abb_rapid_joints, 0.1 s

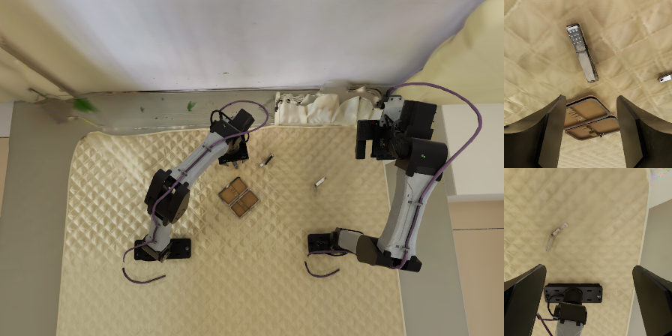R joints -12 86 109 -88 -5 -11, 273 -357 310, 44 -1 -90, 0 -100 1, 87. L joints -38 124 100 -64 -1 -46, 304 45 56, 4 -1 -100, 15 -99 2, 50. Camera 70 -11 1111, 19 -1 -98, -3 -100 0
T_ROB_R: MoveAbsJ [-11.7,85.7,109.3,-87.6,-4.8,-10.9], vmax, fine, tool0;
T_ROB_R: g_MoveTo 87.0;
T_ROB_L: MoveAbsJ [-37.8,124.4,100.2,-63.6,-1.1,-46.5], vmax, fine, tool0;
T_ROB_L: g_MoveTo 50.3;

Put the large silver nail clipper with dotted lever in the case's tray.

T_ROB_L: MoveAbsJ [-34.6,127.2,104.4,-67.2,-0.4,-57.1], vmax, fine, tool0;
T_ROB_L: g_MoveTo 54.2;
